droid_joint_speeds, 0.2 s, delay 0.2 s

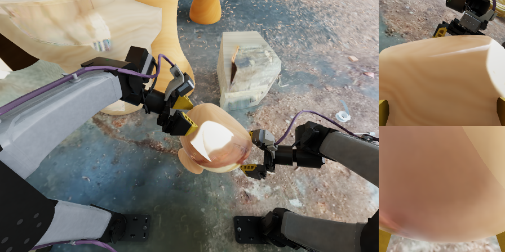R joints -23 87 38 -54 -58 -102, 220 -173 81, 23 82 -52, 95 -30 -4, 93. L joints -15 96 75 -54 61 47, 286 5 202, -11 -88 -47, -91 -10 40, 93. Camera 58 4 571, 47 1 -88, 2 -100 -1

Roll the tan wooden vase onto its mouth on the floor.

[0.34, -1.03, -0.23, 0.33, 0.33, 0.65, 0.00, 0.14, -0.16, -0.02, -0.34, -0.26, 0.75, 0.00]
